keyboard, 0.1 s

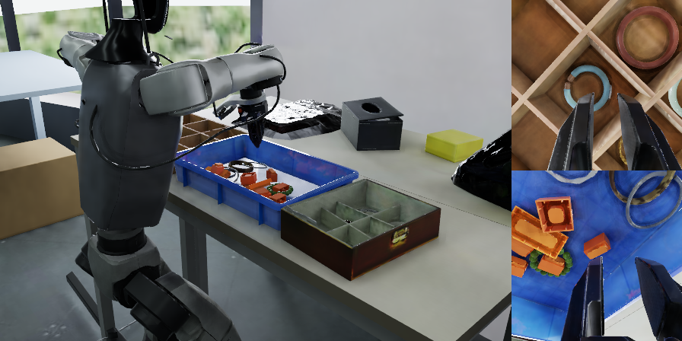R 7 359 1080, 15 99 4, 17 -6 98, 22. L -212 360 1270, 43 90 -1, -8 3 -100, 16. Camera 454, 0 37 93, 100 0 0

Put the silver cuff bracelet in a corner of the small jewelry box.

R> a6 w3 i2 e7 j1 x1 L> x1
